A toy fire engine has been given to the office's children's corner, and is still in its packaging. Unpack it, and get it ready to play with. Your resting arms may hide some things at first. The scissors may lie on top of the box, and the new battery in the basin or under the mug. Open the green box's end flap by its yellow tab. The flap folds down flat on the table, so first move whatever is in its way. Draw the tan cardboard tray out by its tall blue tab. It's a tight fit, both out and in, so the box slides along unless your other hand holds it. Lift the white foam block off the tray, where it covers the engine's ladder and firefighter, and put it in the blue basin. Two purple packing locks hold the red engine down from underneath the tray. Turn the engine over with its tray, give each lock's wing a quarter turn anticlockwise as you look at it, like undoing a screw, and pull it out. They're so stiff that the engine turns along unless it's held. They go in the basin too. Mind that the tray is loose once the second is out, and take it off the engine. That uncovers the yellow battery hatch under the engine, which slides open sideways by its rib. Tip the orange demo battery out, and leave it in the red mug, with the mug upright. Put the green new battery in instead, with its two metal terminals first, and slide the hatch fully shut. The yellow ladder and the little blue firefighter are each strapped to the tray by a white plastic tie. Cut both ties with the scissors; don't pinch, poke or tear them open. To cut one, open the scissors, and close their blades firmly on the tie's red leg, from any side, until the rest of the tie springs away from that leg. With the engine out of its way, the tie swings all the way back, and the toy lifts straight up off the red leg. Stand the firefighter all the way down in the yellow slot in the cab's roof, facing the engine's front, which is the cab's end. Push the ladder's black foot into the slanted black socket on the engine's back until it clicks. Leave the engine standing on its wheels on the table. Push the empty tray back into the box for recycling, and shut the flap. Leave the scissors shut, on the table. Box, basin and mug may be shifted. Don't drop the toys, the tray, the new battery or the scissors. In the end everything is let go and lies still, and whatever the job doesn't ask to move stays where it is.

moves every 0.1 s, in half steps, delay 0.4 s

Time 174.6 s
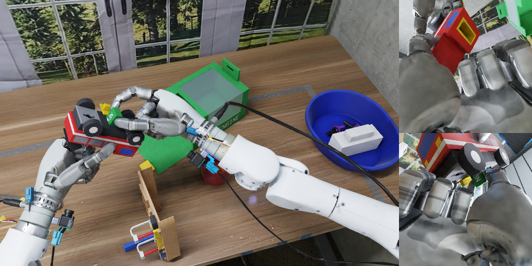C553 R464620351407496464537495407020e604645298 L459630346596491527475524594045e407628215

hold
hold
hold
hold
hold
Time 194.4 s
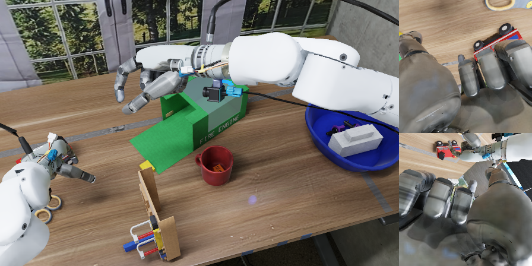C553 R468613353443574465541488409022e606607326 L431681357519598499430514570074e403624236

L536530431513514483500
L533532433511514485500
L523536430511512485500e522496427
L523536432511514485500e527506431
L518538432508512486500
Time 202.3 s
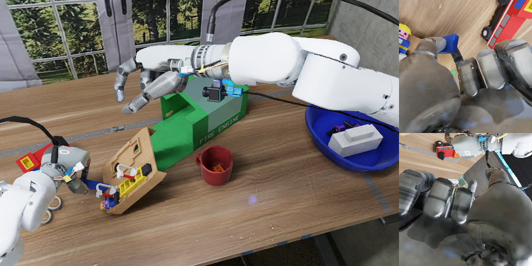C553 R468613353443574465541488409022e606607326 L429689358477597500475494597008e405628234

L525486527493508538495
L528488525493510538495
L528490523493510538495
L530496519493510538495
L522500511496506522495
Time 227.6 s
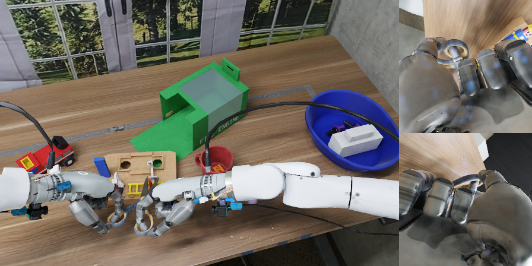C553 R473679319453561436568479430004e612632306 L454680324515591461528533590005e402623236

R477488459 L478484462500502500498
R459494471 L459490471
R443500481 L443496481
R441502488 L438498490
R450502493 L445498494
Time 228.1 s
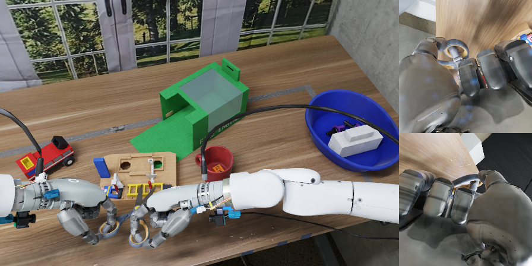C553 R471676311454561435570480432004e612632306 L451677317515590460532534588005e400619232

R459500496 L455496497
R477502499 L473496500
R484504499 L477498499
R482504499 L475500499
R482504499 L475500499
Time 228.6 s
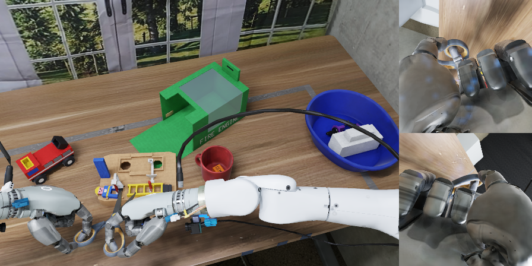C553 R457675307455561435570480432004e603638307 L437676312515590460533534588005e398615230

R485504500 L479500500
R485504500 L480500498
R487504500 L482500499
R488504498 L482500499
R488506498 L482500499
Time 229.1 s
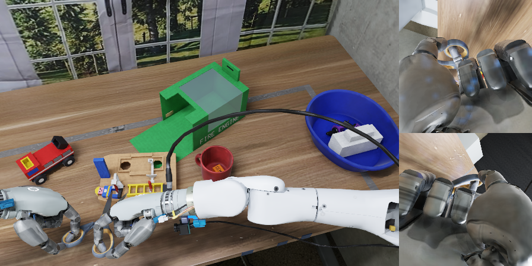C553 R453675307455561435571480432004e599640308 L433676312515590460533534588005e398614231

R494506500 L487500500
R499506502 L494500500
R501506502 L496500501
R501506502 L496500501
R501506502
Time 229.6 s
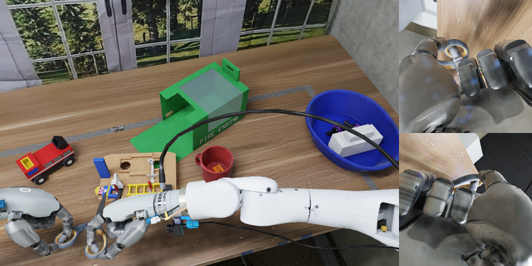C553 R450675306455561435571480432004e596641309 L429676311515590460533534588005e398614232

R502504501
R502506501
R502504501
R500504500
R502504501
R502504501
R502504501
R502504501
R501512511 L499506510
R502518521 L501512519
R503520530 L504516528
R507518533 L507512533
R508516536 L508510536e503502539
R506514535 L508510534e502496536
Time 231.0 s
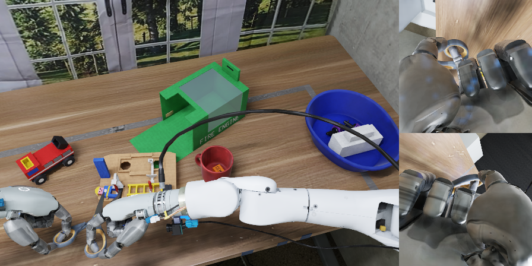C553 R450676307454561435571480432004e595641309 L429677313515590460532534588005e398615233

R503510524 L504504522
R501508519 L505502516
R501508519501504498500 L510504516502498501499
R496506513499512496500 L514502508502492501499
R491502503500516494500 L517498499501490502499e489478467
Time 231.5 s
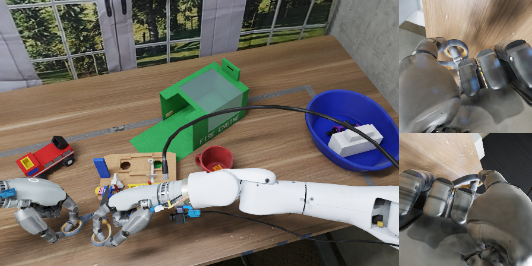C553 R451679314455561435571480432004e594640310 L430680320515590460532534588005e400617240

R489498495498516493500 L516496490501490504499e487474460
R489498495498516493500 L516498490501490504499
R489500495498516493500 L516500488501488504499
R487500494497516495500 L516500490501488502499
R491498495499510498500 L511500493
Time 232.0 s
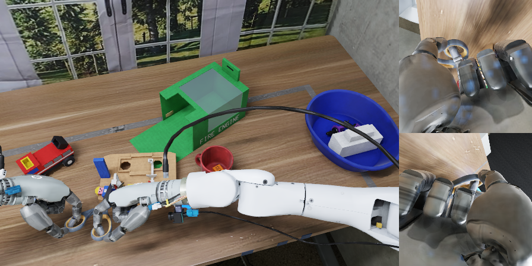C553 R449680317451562439564478427004e594641309 L431680322516591461526534590005e399616238

R497498497 L510500495
L511498497e506516495
L511498497e506516495
L511498499
L511498499
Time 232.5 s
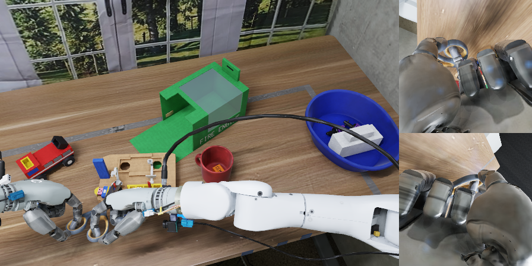C553 R447680316448564443555474420003e593643307 L433680321516592463517534592005e397611230

L513498500
L513498500
L511498499
L511500499
L513500500
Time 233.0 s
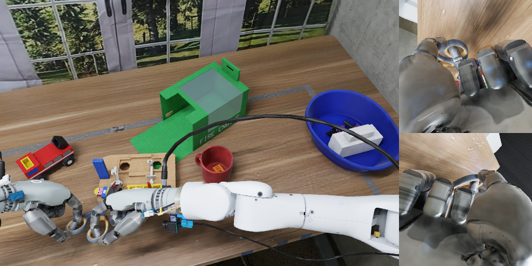C553 R447680316447564443554474420003e593643307 L433680321516592463516534593005e398613231

L513498498
L511498497
L511500497
L513500498
L513498498
L511498497
R504500501501492502500 L508500500501506498499
R510502501501486504500 L506500502499510496499
R515502505500482506500 L503500505500510494499
R515504505500482506500 L503502505500510494499
R512502495501486504500 L501502504499508496499
R508496488501490502500 L499502504499508496499
R502490471 L497496491499508496499
R498484460 L496490480
R495482455502500499500 L495484467
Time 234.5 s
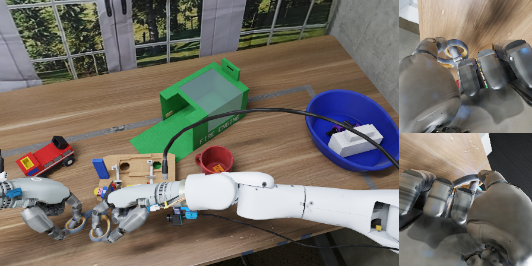C553 R449680317451561438565478427003e594642309 L432680321515591462523534591005e399615234

R497484455 L498482460
R503492463505502497500 L507488464504496501499
R509502476510506495500 L517496472508492500499
R512508481511508493500 L527504475513488500499e500468431
R512512483511508493500 L532508476513486500499e504462432
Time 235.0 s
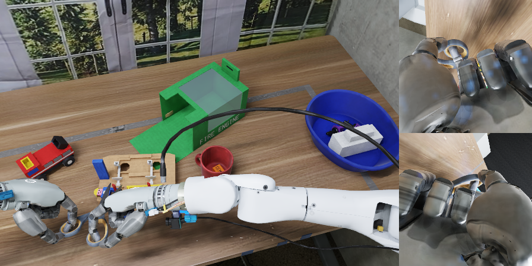C553 R448676311452563439565479427003e595642308 L430677316516591461528534590005e398613232

R513514483511508493500 L535510475513486500499
R513512483511508493500 L537510476513486500499
R512514483511508493500 L537512476510488501499e523530425
R512514483508506494500 L534512477511488499499e534580416
R508508486506504495500 L529504482509488497499
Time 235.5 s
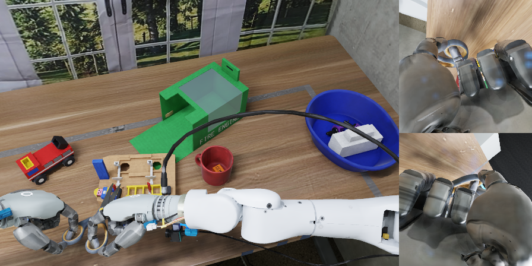C553 R449676309450570449559485421003e597642306 L434676313519594473518523596005e397605219

R504502493 L517498491507494498499
R504502495505502497500 L515500492504496499499e522540469
R504504495505504497500 L517502493506494500499e525542466
R504504495505506497500 L521502492507494498499
R504502495505504497500 L524500491507494498499
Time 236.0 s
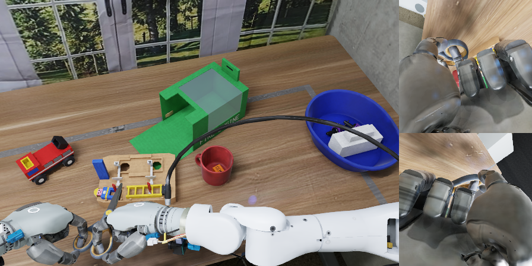C553 R451677307450576458554489416003e597644304 L440678310521597484508514599005e402609204

R504502493505502497500 L524500491505496497499
R500498494 L521498492
R497498497 L519496493
R499496498 L518496495
R499496498 L518496495
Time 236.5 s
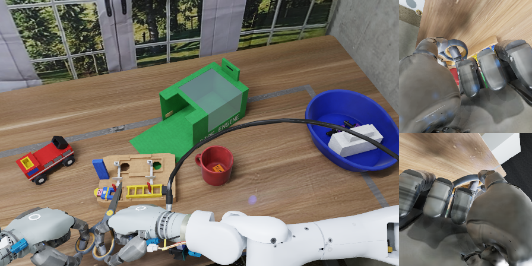C553 R452679306451579463550491414003e597645304 L442679309520597490502510600005e407616198

L518496495
L518496495
L518496495
L518496495
L518496495
L518496495
L518496495
L518496495
L518496495
Re501518475 L518496495
Re501534450 L518496495
Re499540435 L519498493
Re496538432 L519498493
Re492536431 L519498493
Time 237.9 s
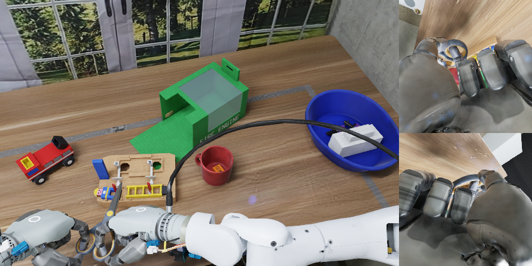C553 R453679306451579464550492414003e596646302 L442679309521597491501509600005e408617196

Re490534430 L519498493
Re487530433 L519498493
L519498493
L519498493
L519498493
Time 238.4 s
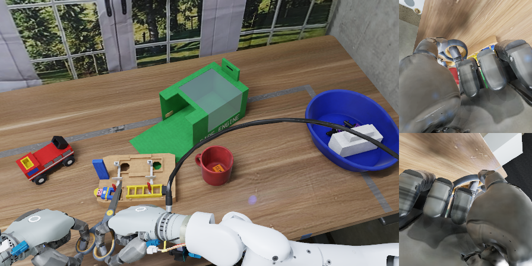C553 R453679306451580464550492414003e595654289 L442678309521597491500509600005e408617196

R497498497 L517498493
R497498497 L517498493
L519498493
L519498493
L519498493
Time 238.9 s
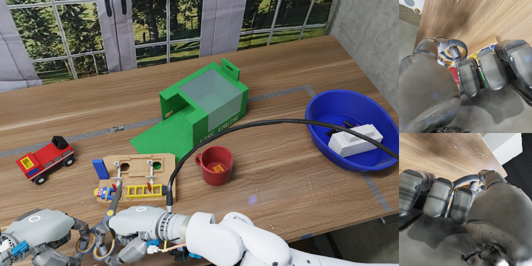C553 R453678306451579464550491414003e594657281 L442678309521597491500509600005e408617196

L519498493
L519498493
L519498493
L519498493
L519498493
R497498497501498502519 L512500495
R495496494501498504519 L503502497500502500499
R497496495501498502511 L505502497
R504506495
R517488507 L502496501499500491499
R528468517 L502492501498500480499
R533476535514506494500 L498488501497498470499
R531492543526512489500 L498486501497496463499
R529510536529512486500 L469496507500484473499
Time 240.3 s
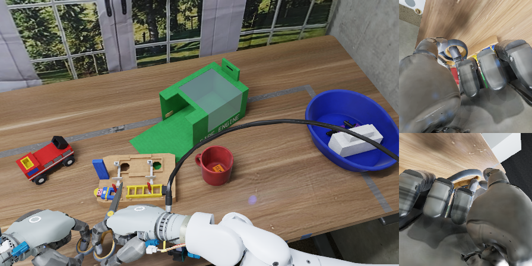C553 R452676305449578464551493414016e594657281 L442678308523597491501509600005e407617197

R529520534531512487500 L444504512505474483499
R531528537527514485500 L432506517507470492499
R528526532522516488500 L430510518507470496499
R525524528517514491500 L438510517506472500499
R527530535514516490500 L440512519504472499499
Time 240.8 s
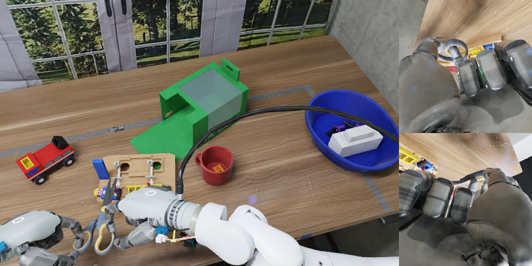C553 R460673318452587488542510410016e597655284 L437676310545589495494509599005e408618198

R534534548514522490500 L441514524502470499499
R530530545511520491500 L447514524503472497499
R531532543502522492500 L451518525503474497499
R534532552495526494500 L447524530503472497499
R533530550494526494500 L453524530501474498499
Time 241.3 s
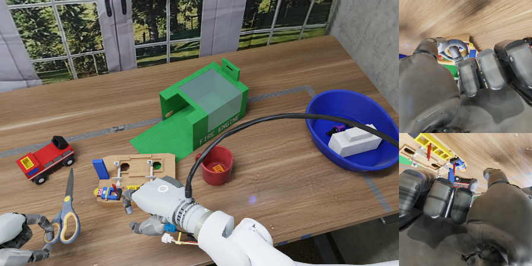C553 R466676329459590511528524407016e596656283 L421679316546588510469505595005e412623194

R530526551491526495500 L458532529501472496499
R526524552484526497500 L458536533501470496499
R525518547486524498500 L468536528501474496499
R523514547486524498500e460512486 L470538529502474494499
R522516544482524497500e453514484 L466546529502472494499
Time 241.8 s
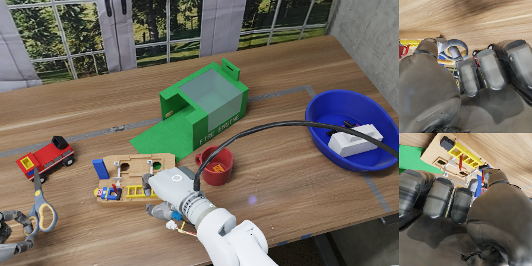C553 R473681341465592517509522403016e591658281 L408685323543587523447504585005e416629194

R523520541480520498500 L472548525502474494499
R516514524490512499500 L481542521501480496499
R507506511e488508478 L486538519499484498499
R502506499e489510467 L487532515498486499499
R506514495 L492522512500490500499
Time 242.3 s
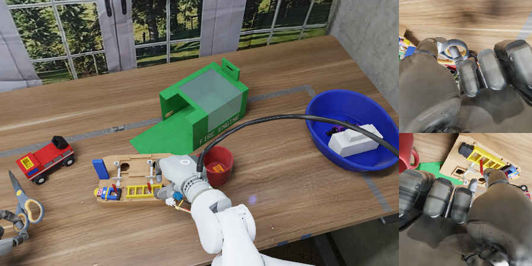C553 R477684351469594511491509401016e582660280 L399694329540586533430506571005e420635196

R507512498 L498520508497496503499
R503508497 L501520502494500505499
R501508496e494504479 L504516501494500505499
R501508496e492506477 L504508501
R505512497 L505506504497502503499
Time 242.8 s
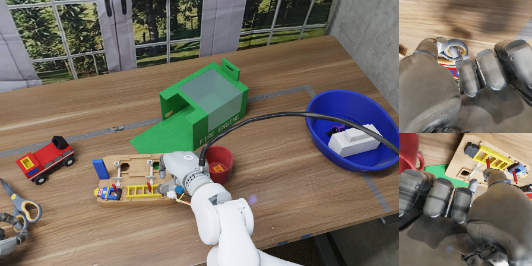C553 R478684354469594511487507401016e579661276 L395703332536586536421507562005e423640199

R505510497 L507508504496502505499
R503508497 L505512504494502506499
R501508496 L508510502494502505499
R501508496 L506506502
R501508496e497502489 L506506500
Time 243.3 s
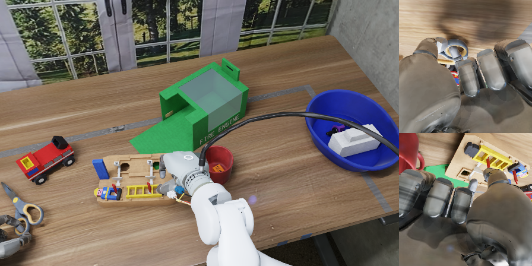C553 R478684354469594511487507401016e578662274 L394706332533589533421507561005e422640200

R503508497e497502489 L507504498
R503510497 L505504497
R503508497 L505504497
R501506496 L505504497
R503506497 L505504497
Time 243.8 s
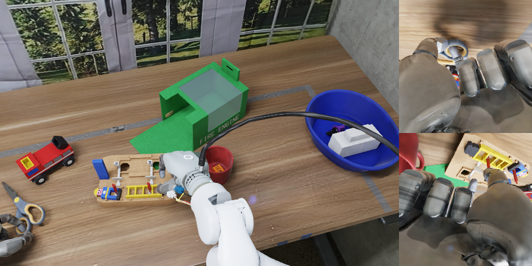C553 R478684354469594511487507401016e578662273 L394707333531590530421506561005e422640201

R501506496 L505504497
R501506496 L505504497
R501506496 L505504497
R501506496 L505504497
R501506496 L502504499
R501506498 L502504499
R501506498 L502504499
R502504499
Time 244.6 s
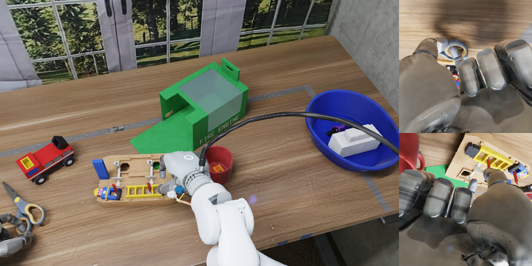C553 R479684354469595511487507401016e577662272 L395707333531590530421506561005e422640201

hold
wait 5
R491514503500498500520 L501502498500500500518
R483528507500498500520 L501502498500500500518
R482536511498500499511 L501502498500500500511
R482536511 L493492504
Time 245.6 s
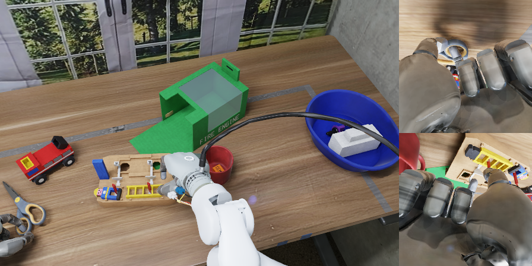C553 R479685353470595510487507401016e577662272 L395707333531590530421506561005e422640201

R481536513 L483464495
R483534514 L473438486
R491520510 L473446492
R498506508 L473452521504504501500
R498498506 L475452542503510497500
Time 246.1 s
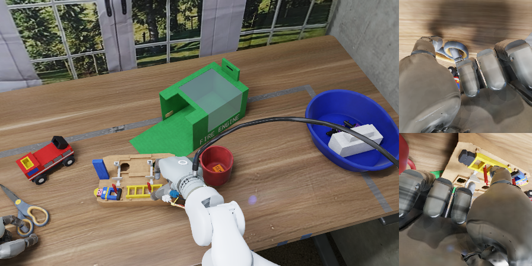C553 R474693355469595509488506401035e575662272 L396708331532590529422508562017e421640201

R499498504 L464448569505510497500
L465458579507510498500
L471468581506512495500
L475472561505508497500
L470470564507508498500
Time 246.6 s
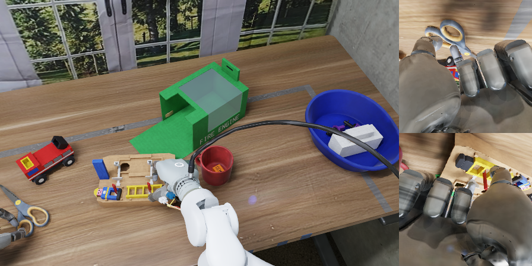C553 R473696356470595509488506401035e574662271 L392699334535590527425509565017e418637202

L472472571506510495500
L468468578506510495500
L474466565507506498500
L479470556507504498500
L483476549505504497500
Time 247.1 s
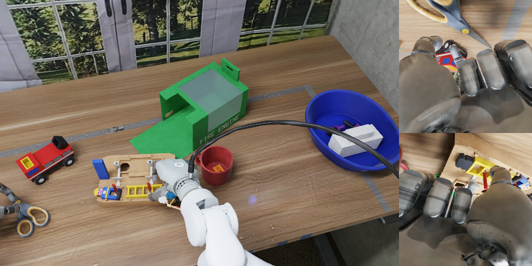C553 R473696356469595509488506401035e573662271 L387696349541588525432511572017e412637220

L484476545504504499500
L485476542504504499500
L488478534
L489480528
L491482524504502499500
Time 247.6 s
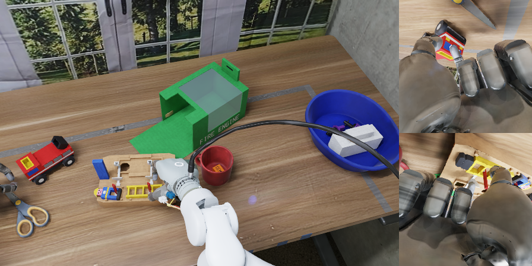C553 R473696356469595509488506401035e573662271 L383692361545586524437511577017e410635238

L491484522
L489482522
L491480522504500501500
L492484519
L494486513
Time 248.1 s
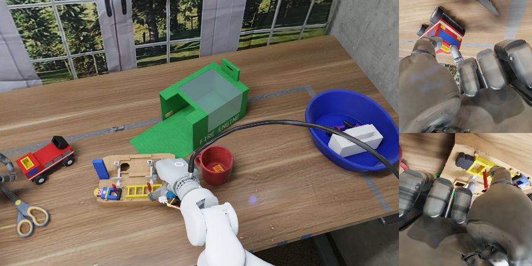C553 R473696356469595509488506401035e573662271 L382691367546585524439511578017e410633248

L493486508
L496486507
L496486507
L496486507
L496488507
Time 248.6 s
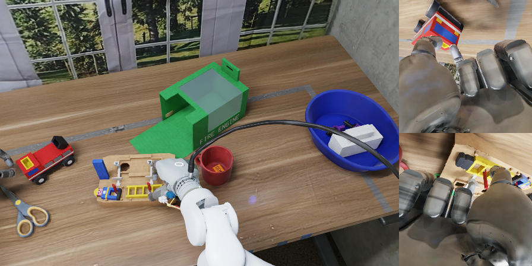C553 R473696356469595509488506401036e573662271 L381690369546585524440511579017e410631253

L494488506
L496488505
L496490505
L497492503e498494506
L495492503
L495494503
L495492503
L495490503
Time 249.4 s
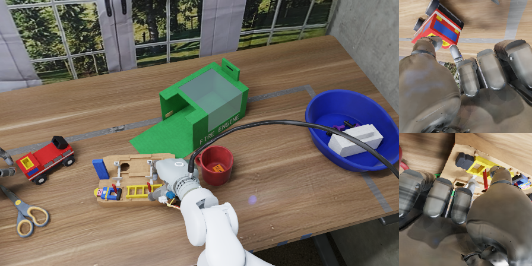C553 R473696356469595509488506401036e573662271 L381689370546585524439510579017e410631253

L495490503
L495492503
L495494503
L495494503
L495492503
L497490503
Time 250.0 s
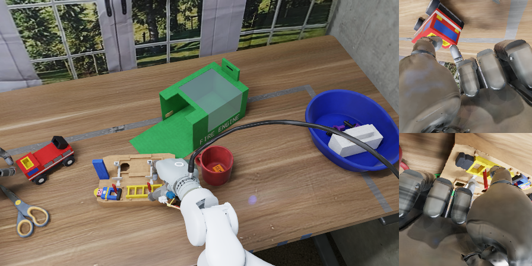C553 R473696356469595509488506401036e573662271 L381689370546585524439510579017e410631253

L497492503
L497492503e500494508
L495492503
L495492503
R499510502 L495494503502500499540
R501522502 L495492503502500499540
R504526501 L500504506502498501539
R504526499 L508516509502496501521
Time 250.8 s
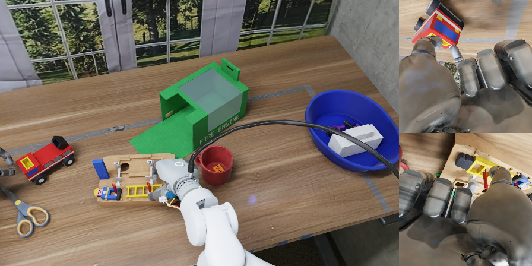C553 R473696356469595509488506401036e573662271 L381689370546585524440510579017e410631253

R506528495 L516528509500498500510
R506530494 L519530508
R507530490 L512522508502498499500
R507532490 L507512511
R508530488495500496500 L506510508
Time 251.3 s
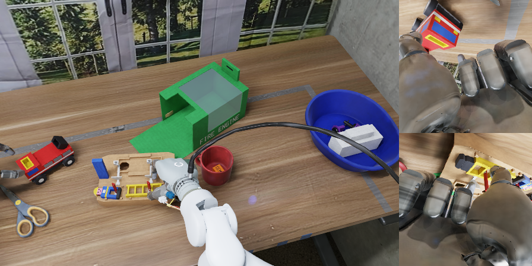C553 R472697358468594511488508401036e573662271 L381692370546585525439510578072e411631254

R508530488495500496500 L506508508
R508530486495500496500 L503504509
R510530486493500496500 L503504509
R510530486493500496500 L503504509
R508530486493500496500 L502502507
